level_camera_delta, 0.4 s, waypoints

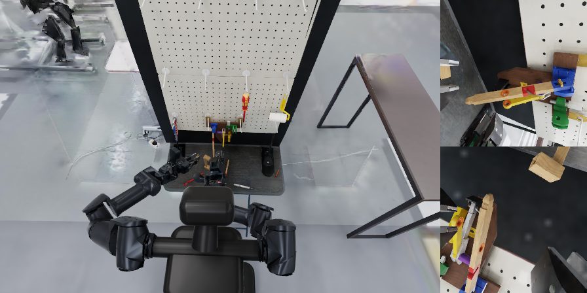R 7 1131 702, 15 7 99, -39 -91 12, 17. L -129 1140 687, 67 31 67, 73 -13 -67, 23. Camera 1369, 0 83 55, 100 -1 0

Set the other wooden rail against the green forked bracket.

R515508501497504553501 L500500500500500500499
